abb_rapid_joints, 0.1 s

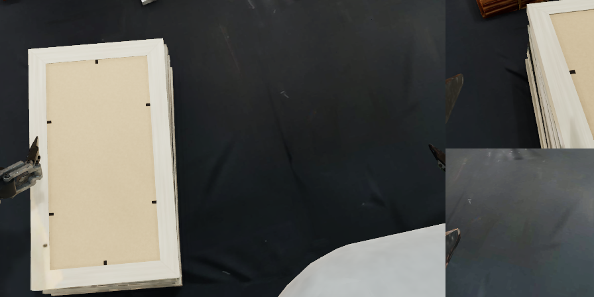R joints -121 49 42 115 34 -2 -7, 299 -321 216, 78 23 -58, 26 -96 -3, 101. L joints 93 -64 -46 -106 -17 22 23, 430 334 225, 80 -22 -56, -27 -96 -1, 101. Camera 94 79 1175, 25 -6 -97, -21 -98 0
T_ROB_R: MoveAbsJ [-120.8,49.4,41.7,114.5,33.6,-2.1,-6.7], vmax, fine, tool0;
T_ROB_R: g_MoveTo 101.4;
T_ROB_L: MoveAbsJ [92.7,-63.5,-45.7,-106.4,-17.2,22.0,22.7], vmax, fine, tool0;
T_ROB_L: g_MoveTo 101.4;

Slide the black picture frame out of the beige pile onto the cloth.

T_ROB_R: MoveAbsJ [-119.6,49.6,39.3,113.0,29.1,1.8,-6.3], vmax, fine, tool0;
T_ROB_L: MoveAbsJ [92.5,-62.8,-46.5,-105.3,-19.1,22.6,24.7], vmax, fine, tool0;
